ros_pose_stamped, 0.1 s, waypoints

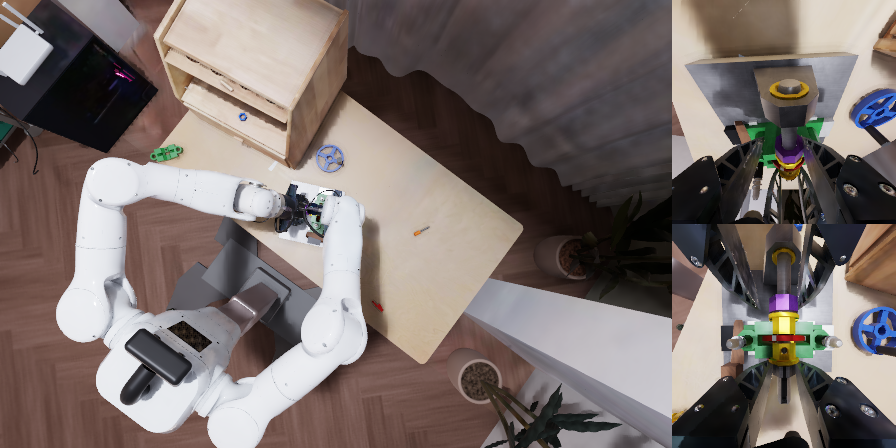R 489 -78 100, -7 16 -98, 92 38 0, 26. L 453 -7 98, 25 -41 -88, 92 37 9, 45. Camera 429 -148 1280, 4 3 -100, 58 -81 0
right_pose: {position: {x: 0.4894, y: -0.0783, z: 0.0996}, orientation: {x: -0.553, y: -0.828, z: -0.048, w: 0.075}}
right_gripper: {position: 0.0258}
left_pose: {position: {x: 0.4535, y: -0.0073, z: 0.0979}, orientation: {x: 0.550, y: 0.797, z: -0.102, w: 0.227}}
left_gripper: {position: 0.0449}

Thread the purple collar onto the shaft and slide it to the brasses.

right_pose: {position: {x: 0.4893, y: -0.0786, z: 0.0993}, orientation: {x: -0.556, y: -0.826, z: -0.051, w: 0.073}}
right_gripper: {position: 0.0000}
left_pose: {position: {x: 0.4597, y: -0.0047, z: 0.0987}, orientation: {x: 0.538, y: 0.806, z: -0.135, w: 0.206}}
left_gripper: {position: 0.0461}
